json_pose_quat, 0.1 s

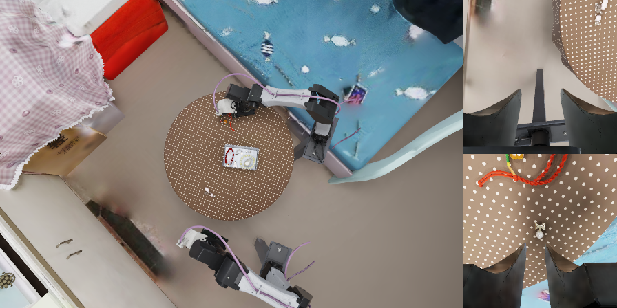R 351 -281 50, 25 16 -96, 53 -85 0, 23. L 280 270 222, 46 -6 -89, -13 -99 1, 49. Camera 272 69 1405, 5 -11 -99, -93 -36 -1
{"right": {"position": [0.351, -0.281, 0.050], "rotation": [0.042, -0.950, -0.273, -0.143], "gripper": 0.023}, "left": {"position": [0.280, 0.270, 0.222], "rotation": [0.019, 0.969, -0.060, 0.238], "gripper": 0.049}}

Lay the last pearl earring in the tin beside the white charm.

{"right": {"position": [0.352, -0.287, 0.050], "rotation": [0.035, -0.953, -0.265, -0.143], "gripper": 0.022}, "left": {"rotation": [0.019, 0.969, -0.060, 0.239], "gripper": 0.050}}
